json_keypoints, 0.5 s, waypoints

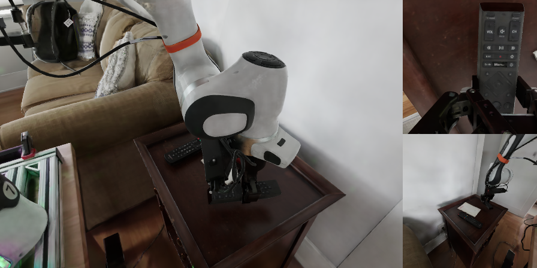R 494 -108 57, 0 0 -100, 39 92 0, 48. Camera 258 -366 530, 33 69 -64, 89 -45 -3
{"arm": {"points": [494.7, -108.6, 176.7, 481.4, -139.6, 56.7, 507.6, -77.1, 56.8]}}

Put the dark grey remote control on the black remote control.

{"arm": {"points": [481.1, 88.2, 176.8, 479.9, 74.3, 56.8, 477.2, 101.6, 56.8]}}
